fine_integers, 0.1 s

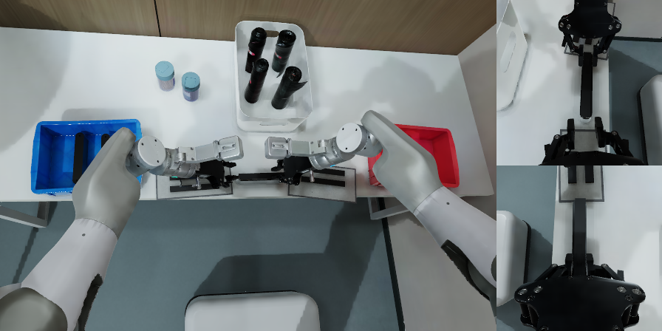R 531 6 69, -3 47 -88, 100 6 0, 16. L 526 131 93, 11 -74 -66, -99 -16 1, 26. Camera 298 210 875, 29 -15 -94, -2 -99 15
53146,618,6944,-18811,-19998,-4773,1615,52638,13081,9334,18784,-15879,8337,2593

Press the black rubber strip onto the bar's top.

53050,2739,6703,-18241,-19367,-5575,0,51908,18591,9950,20871,-14030,8811,2688
